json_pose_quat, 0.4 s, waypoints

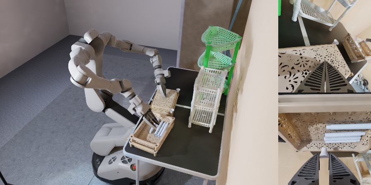R 564 -259 142, 72 -12 -68, 14 99 -2, 30. L 502 188 65, 43 -67 -60, -36 -74 56, 0. Camera 886 -1462 1253, -28 77 -56, 94 34 0
{"right": {"position": [0.564, -0.259, 0.142], "rotation": [0.396, 0.061, 0.916, -0.038], "gripper": 0.030}, "left": {"position": [0.502, 0.188, 0.065], "rotation": [0.346, 0.890, -0.094, 0.280], "gripper": 0.000}}

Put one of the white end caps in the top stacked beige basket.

{"right": {"position": [0.562, -0.326, 0.139], "rotation": [0.379, 0.149, 0.911, -0.063], "gripper": 0.024}, "left": {"position": [0.500, 0.195, 0.055], "rotation": [0.335, 0.897, -0.092, 0.274]}}
